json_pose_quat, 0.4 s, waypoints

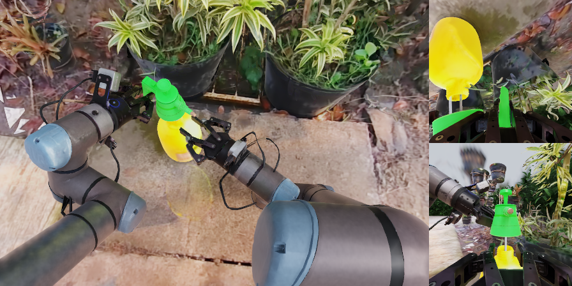R 563 43 233, 57 82 0, 82 -57 0, 42. L 641 161 262, 77 -35 -53, 54 79 27, 20. Camera 264 -44 867, 37 3 -93, 7 -100 0
{"right": {"position": [0.563, 0.043, 0.233], "rotation": [0.328, -0.626, -0.331, -0.625], "gripper": 0.042}, "left": {"position": [0.641, 0.161, 0.262], "rotation": [0.485, 0.320, 0.814, -0.024], "gripper": 0.020}}

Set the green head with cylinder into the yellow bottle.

{"right": {"position": [0.554, 0.029, 0.237]}, "left": {"position": [0.622, 0.168, 0.252], "rotation": [0.484, 0.220, 0.846, 0.034], "gripper": 0.000}}
